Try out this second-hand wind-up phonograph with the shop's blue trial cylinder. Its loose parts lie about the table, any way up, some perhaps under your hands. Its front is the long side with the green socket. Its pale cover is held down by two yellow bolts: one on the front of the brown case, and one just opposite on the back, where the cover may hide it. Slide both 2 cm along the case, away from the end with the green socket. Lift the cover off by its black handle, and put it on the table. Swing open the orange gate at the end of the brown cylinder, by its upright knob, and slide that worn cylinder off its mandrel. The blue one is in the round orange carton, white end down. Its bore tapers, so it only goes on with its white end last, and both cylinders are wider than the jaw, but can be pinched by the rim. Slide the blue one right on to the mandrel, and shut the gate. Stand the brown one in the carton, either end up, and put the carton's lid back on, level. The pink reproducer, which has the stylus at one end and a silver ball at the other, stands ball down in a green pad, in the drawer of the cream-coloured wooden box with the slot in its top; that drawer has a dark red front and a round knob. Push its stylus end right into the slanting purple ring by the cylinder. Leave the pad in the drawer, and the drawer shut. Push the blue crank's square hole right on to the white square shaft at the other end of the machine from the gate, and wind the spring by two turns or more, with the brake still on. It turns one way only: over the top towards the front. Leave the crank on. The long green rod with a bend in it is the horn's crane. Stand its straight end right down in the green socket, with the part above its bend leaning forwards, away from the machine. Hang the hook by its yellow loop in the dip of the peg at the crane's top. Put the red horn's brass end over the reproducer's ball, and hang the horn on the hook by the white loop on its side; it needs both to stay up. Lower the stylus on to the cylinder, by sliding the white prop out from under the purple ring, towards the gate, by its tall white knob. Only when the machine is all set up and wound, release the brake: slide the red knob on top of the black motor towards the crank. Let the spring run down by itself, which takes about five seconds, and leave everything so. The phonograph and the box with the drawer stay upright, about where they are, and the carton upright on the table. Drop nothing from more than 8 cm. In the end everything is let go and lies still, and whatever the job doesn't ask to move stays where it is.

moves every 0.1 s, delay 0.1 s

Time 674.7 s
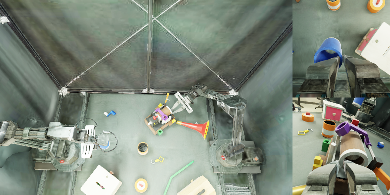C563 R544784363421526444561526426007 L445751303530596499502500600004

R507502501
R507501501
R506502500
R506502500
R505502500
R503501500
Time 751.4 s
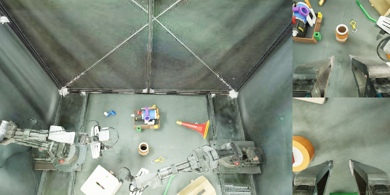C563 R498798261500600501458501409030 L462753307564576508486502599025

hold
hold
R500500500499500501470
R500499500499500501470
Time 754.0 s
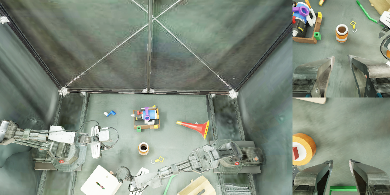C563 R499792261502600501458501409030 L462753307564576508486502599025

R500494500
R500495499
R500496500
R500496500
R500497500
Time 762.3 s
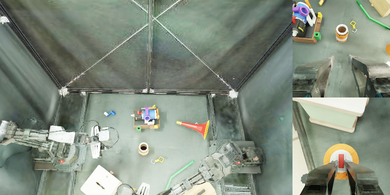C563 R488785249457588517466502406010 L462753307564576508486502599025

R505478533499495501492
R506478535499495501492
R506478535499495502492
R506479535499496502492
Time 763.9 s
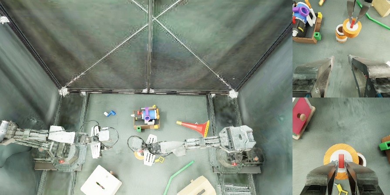C563 R498772302452587510480501402010 L462753307564576508486502599025

R505503514
R504502514
R503501510
R502501506
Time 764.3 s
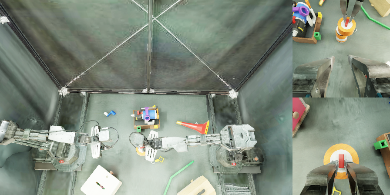C563 R500774307452587510480501402010 L462753307564576508486502599025

R502501505
R502501505
R502501506
R501501505
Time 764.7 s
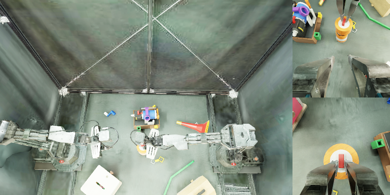C563 R501774310452587510480501402010 L462753307564576508486502599025

R500500502
hold
R500499498
R499499498
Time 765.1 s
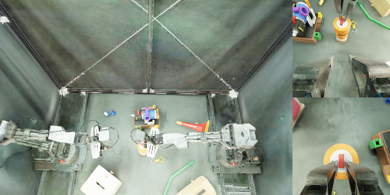C563 R502775311452587510480500402010 L462753307564576508486502599025

hold
hold
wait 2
R500503500
R500506500
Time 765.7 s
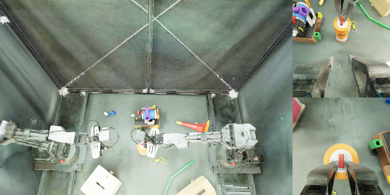C563 R502775311451587510480500402010 L462753307564576508486502599025

R500507500
R501509499
R501511499
R501512500
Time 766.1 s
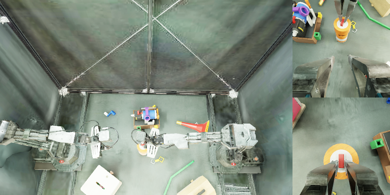C563 R502776311451586510480500402010 L462753307564576508486502599025

R500513500
R500514500
R500512500
R501510501
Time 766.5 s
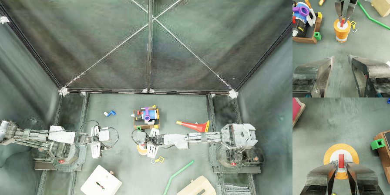C563 R502777311450586510481500402010 L462753307564576508486502599025

R501509501
R501509501
R500508500
R500508500
R500506500
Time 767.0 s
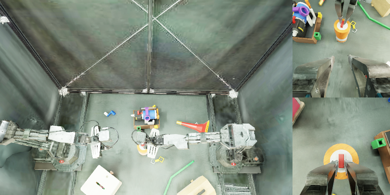C563 R502779311450586510481500402010 L462753307564576508486502599025

R500503500
R500505500
R500507500
R500507499
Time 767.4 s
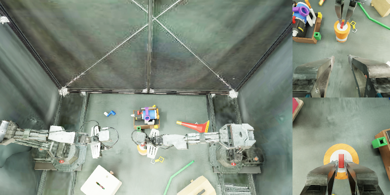C563 R502780311451587510481500402010 L462753307564576508486502599025

R500507499
R501507500
R501507500
R501506500
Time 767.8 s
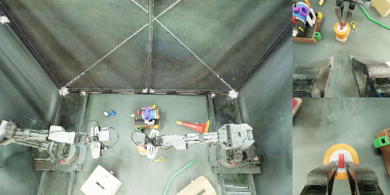C563 R502782311451587510480500402010 L462753307564576508486502599025

R500504499
R501503500
R501502500
hold
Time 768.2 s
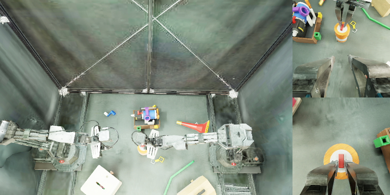C563 R502783311451587510480500402010 L462753307564576508486502599025

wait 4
R500500500500500500518
R500500500500500500518
R500501500500500500513
hold
hold
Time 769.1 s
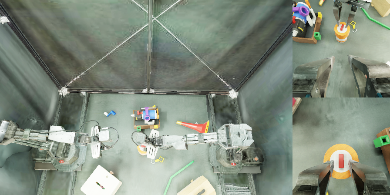C563 R502783311451587510481500402026 L462753307564576508486502599025

hold
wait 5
R506489499 L500508495494499504516
R512479498 L499517490488497509516
R520468496500499500500 L499520489485496511508
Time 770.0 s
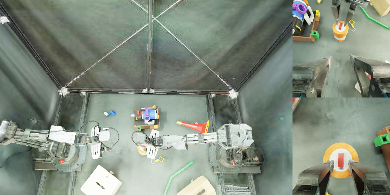C563 R503783311452587510480500402026 L462755305562578504486506599036

R524463495 L500519489484495511500
R519470494500498500500 L501511492488496507500
R524475493500497498500 L501509493490497506500
R531478492500497497500 L501510492490497506500
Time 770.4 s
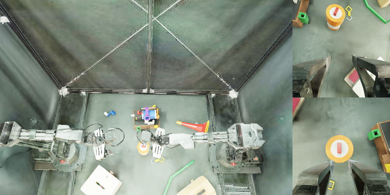C563 R510774310453588510481500402026 L461762301552585494480520596040

R534477491500497497500 L501511492489497507500
R535479490500496496500 L501511492488497507500
R538481490500496495500 L500512492488497507500
R538483491500496495500 L500511492488496507500
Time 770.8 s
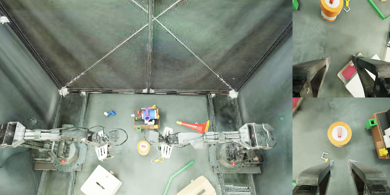C563 R522767308458590508483501401026 L461766298544588483474530592040

R538484491500496496500 L500512492488496507500
R539485491500496496500 L499513492488497507500
R538486491500496496500 L499512492488497507500
R538487492499496496500 L497514491488497508500
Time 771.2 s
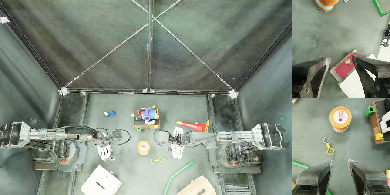C563 R535762306462592507487502401026 L461771295537589473468540586040

R539487492499496496500 L497515491487496507500
R539488492499496496500 L496515491487496507500
R539489492499496496500 L495515490487496508500
R540490492499495496500 L495515489487497508500
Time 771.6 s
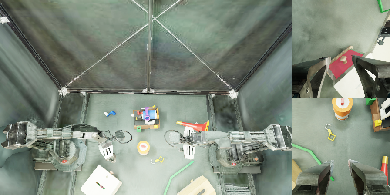C563 R549757305465594505490502400026 L461776292531587461461549578040

R539491492499495495500 L495514490487497507500
R539491492499495495500 L495515490487496507500
R538492492499496496500 L495513490487496507500
R534493493499496497500 L495512491489497506500
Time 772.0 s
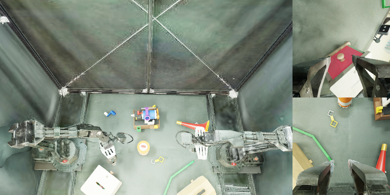C563 R563752303469595503495501400026 L460781288525583450454556569040

R525497494499496497500 L495508493491498504500
R513500496499497497500 L494510491489497505500
R504502497499498497500 L494511490488496506500
R501503498 L494511490488496507500
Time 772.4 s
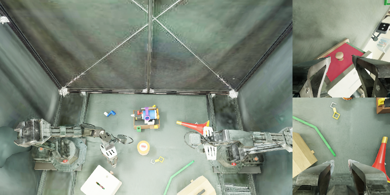C563 R571750301470595501497500400026 L459785285521578441448560560040

R500503499 L495506493492497504500
R500502499 L496505494493498503500
R500503499 L495505494493498503500
R499502499 L495505494492497504500
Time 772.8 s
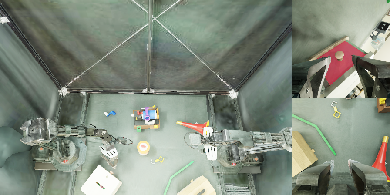C563 R571750301470596501498500400026 L458788283519573435443563553040

L495504494493497503500
L495505494493497503500
L495505494493498503500
L496502496495498502500
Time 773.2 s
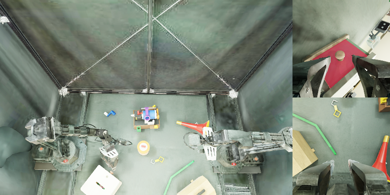C563 R571751301472596500498500400026 L458790281518569430439564547040

L497499498497499501500
L496499499
L497499499
L497498500
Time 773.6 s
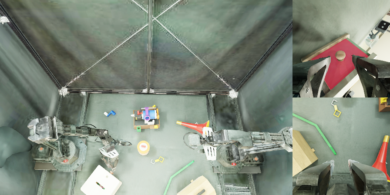C563 R571751301472596500498500400026 L457791280517568428438564545040

L497498500
L498498500
L499498499
L500498499
hold
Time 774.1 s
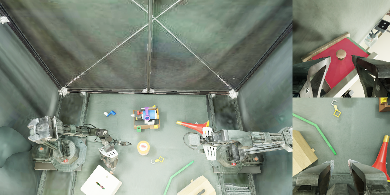C563 R571751301472596500498500400026 L457791280517567428437564544040

hold
hold
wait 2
L500503495
L500506491
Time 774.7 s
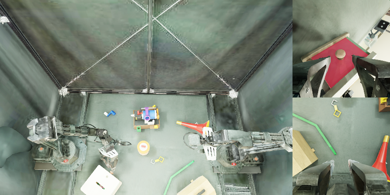C563 R571751301472596500498500400026 L457790280518567428437564544040

L500506491
L500507491
L501508493
L500509492
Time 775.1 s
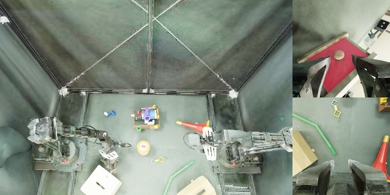C563 R571751301472596500498500400026 L457791278519567428438565544040

L499507494
L500507495
L500508494
L501509494499500501500
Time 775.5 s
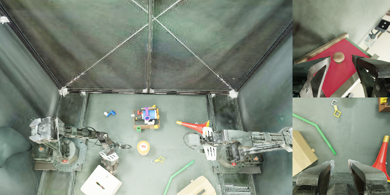C563 R571751301472596500498500400026 L458793276519567428438565544040

L499507495
L499506497
L498504498
L498503498
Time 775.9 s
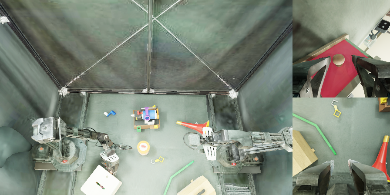C563 R571751301472596500498500400026 L458794275519566427438566543040

L498504498
L498503498
L498503499
hold
hold
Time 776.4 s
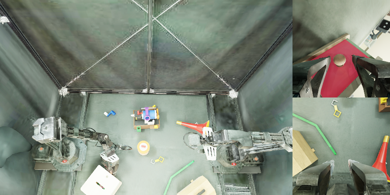C563 R571751301472596500498500400026 L458795275518566427437565543040

L500501500500500500475
L500500500500500500475
L500500500500500500486
L500500500500500500495
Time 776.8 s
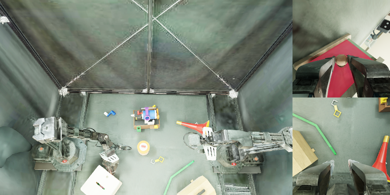C563 R571751301472596500498500400026 L458795275518566427437565543021

L500500500500500500495
L501499500500500500495
L508499510500500500505
L515499521
L522499530
L525499534
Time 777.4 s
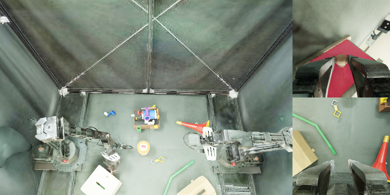C563 R571751301472596500498500400026 L460795278516566427438564544021

L518499524
L516499522
L516499522
L517499523
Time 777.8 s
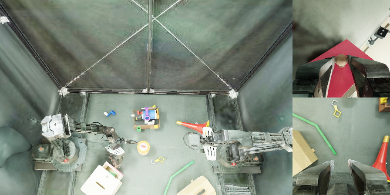C563 R571751301472596500498500400026 L465795285516566426438565544021

L513499517
L511499515
L511499515
L511499515
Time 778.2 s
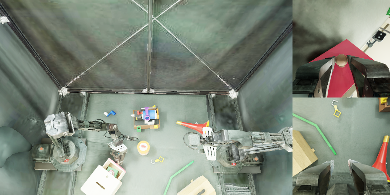C563 R571751301472596500498500400026 L468795289516566426438565544021

L510500514
L511499514
L510499514
L510499514
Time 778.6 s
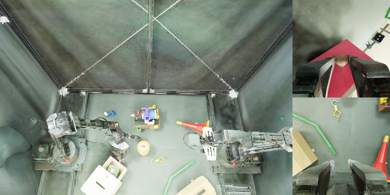C563 R571751301472596500498500400026 L470795292516565426438565544021

L509499512
L507499509
L505499508
L505499507
